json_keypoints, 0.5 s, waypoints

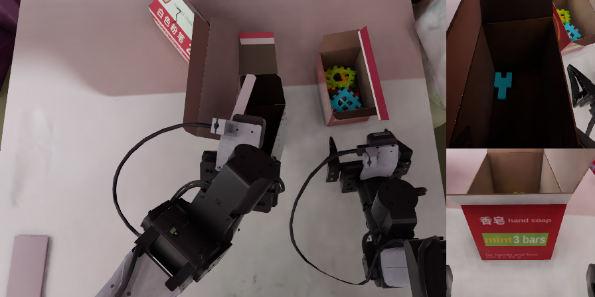R 391 -180 55, 93 15 -33, 16 -99 0, 98. L 316 14 202, 61 -21 -76, -17 -98 14, 65. Camera 160 -14 873, 25 10 -96, 4 -99 -10
{"right": {"points": [279.2, -198.4, 94.5, 381.7, -122.0, 55.0, 400.7, -238.7, 55.6]}, "left": {"points": [242.3, 39.1, 294.0, 308.6, -27.7, 208.3, 322.8, 55.3, 196.7]}}

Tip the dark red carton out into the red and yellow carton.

{"right": {"points": [279.3, -198.5, 94.6, 381.7, -122.1, 54.9, 400.8, -238.7, 55.6]}, "left": {"points": [257.9, 13.8, 312.9, 321.4, -42.0, 218.9, 319.7, 36.5, 205.0]}}
